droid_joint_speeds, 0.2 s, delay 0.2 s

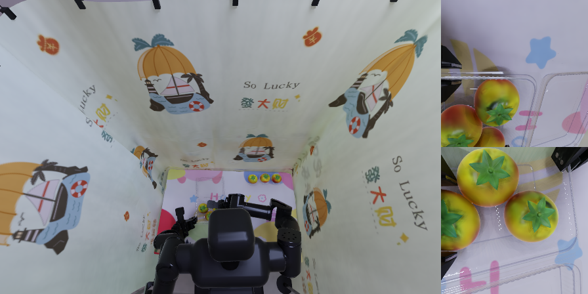R joints -30 -21 82 -101 -26 63 9, 261 59 34, 5 37 -93, 99 -15 -1, 74. L joints 47 17 10 -124 42 53 -1, 200 218 51, 44 -36 -82, 2 -91 41, 12. Camera 55 16 1454, 44 1 -90, -3 -100 -2

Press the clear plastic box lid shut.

[0.11, -0.35, -0.40, -0.49, -0.16, 0.02, -0.15, 0.69, 0.00, 0.00, 0.00, 0.00, 0.00, 0.00, 0.00, 0.97]
